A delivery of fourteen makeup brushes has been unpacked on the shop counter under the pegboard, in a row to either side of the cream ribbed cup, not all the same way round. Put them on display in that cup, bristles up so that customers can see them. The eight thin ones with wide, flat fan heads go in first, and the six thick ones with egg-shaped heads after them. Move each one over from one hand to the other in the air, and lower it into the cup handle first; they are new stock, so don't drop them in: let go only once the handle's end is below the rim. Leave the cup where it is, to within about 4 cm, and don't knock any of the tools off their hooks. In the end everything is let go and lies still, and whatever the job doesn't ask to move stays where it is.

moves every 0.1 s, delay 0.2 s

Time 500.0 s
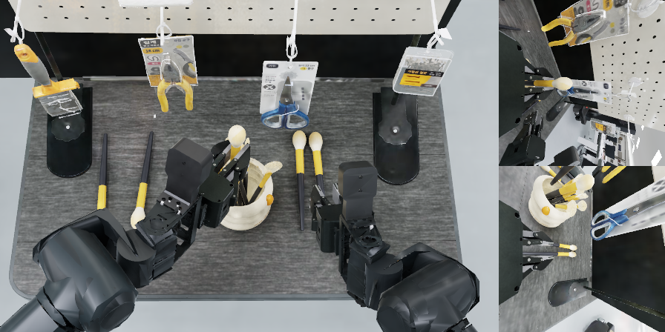C567 R535763352486567573599507513023e586706241 L500731354548539579586496449013e414704251

R502516510495501496500 L502511501
R500515510495501497500 L502512500498500501490
R500512508496501498500 L501510500
R500509506497501498500 L502508500
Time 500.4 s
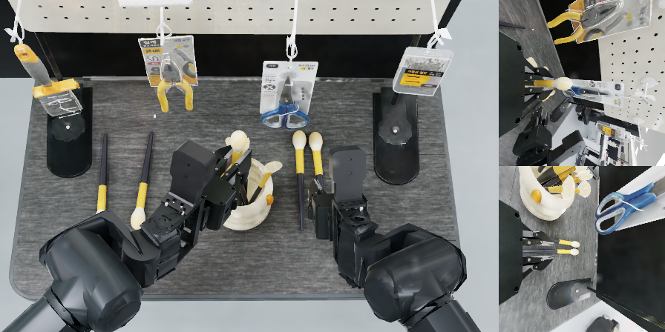C567 R535769357490572568599503511023e580705248 L500736355547541578586497450013e415705251

R501509504497501498500 L502506500499501500490
R501508504497500498500 L502506500
R501508503497500498500 L501505500498500500490e505503499
R500508503 L502505500
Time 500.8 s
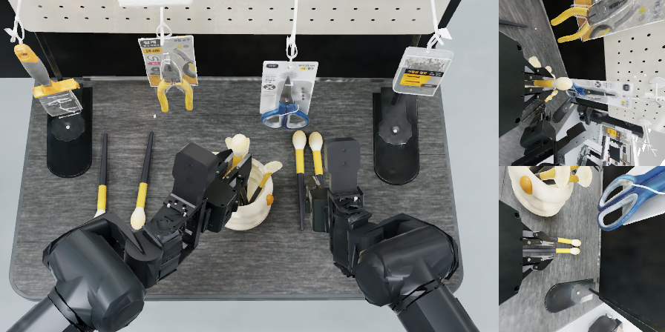C567 R535772358492575566600502510023e577705251 L500738355547542577586496449013e416705251

R500508503498501498500 L501504500
R501505501 L500503500
hold
R502502499
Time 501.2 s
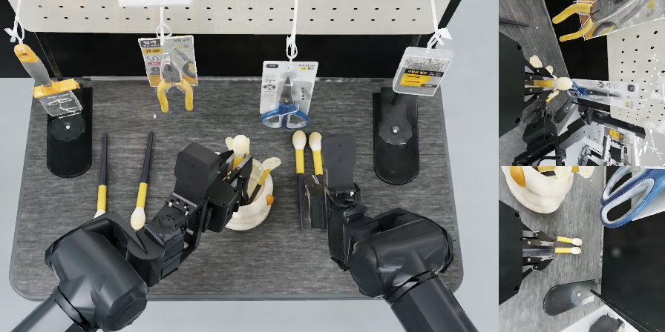C567 R535774360494576565600500509023e575704254 L500740355547543577586496450013e417706251

R501502499
R501502499
hold
hold
hold
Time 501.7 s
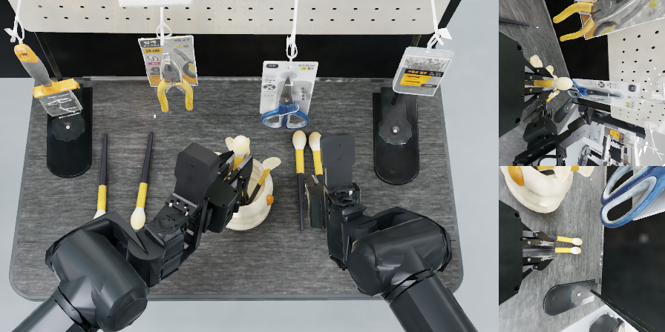C567 R535774360494576564600500509023e575704254 L500740355547543577586496449013e417706251

R500503500
R500506500
R499507500
R499507499500501501500
R498507500
R499509499499501500500
